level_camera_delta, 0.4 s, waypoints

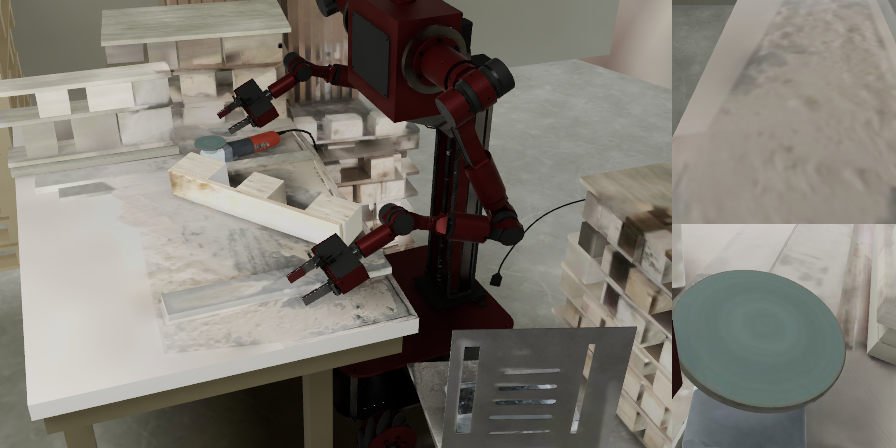R -341 1141 2385, -83 43 -36, -50 -27 83, 74. L -83 1178 1570, -84 38 -38, -40 4 92, 92. Camera 1270, 0 54 84, 100 0 0

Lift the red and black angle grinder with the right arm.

R511521538498507478499 L501501502500500500499
